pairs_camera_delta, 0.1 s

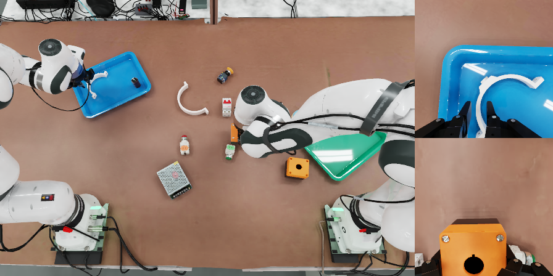R 138 -17 1072, 2 35 94, -2 94 -35, 72. L -564 -252 1178, -12 14 98, 86 -48 17, 24. Camera 1064, -3 -35 -94

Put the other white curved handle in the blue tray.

R: position x=+46 y=-15 z=-34 rotation rx=+0.3 ry=-0.7 rz=-3.4 grip=-40 | L: position x=+38 y=+3 z=-31 rotation rx=-0.6 ry=+2.6 rz=-0.4 grip=+5
